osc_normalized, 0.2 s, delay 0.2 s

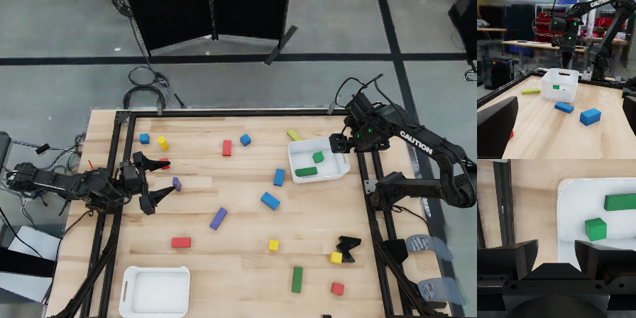R 158 -358 104, 7 12 -99, -10 99 12, 44. L 33 221 205, 28 -96 1, -96 -28 7, 79. Camera -314 2 1072, 42 1 -91, 0 -100 -2

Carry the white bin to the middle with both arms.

[0.002, 0.021, -0.177, 0.009, 0.001, -0.001, 0.15, 0.000, 0.000, 0.000, 0.000, 0.000, 0.000, -1.00]
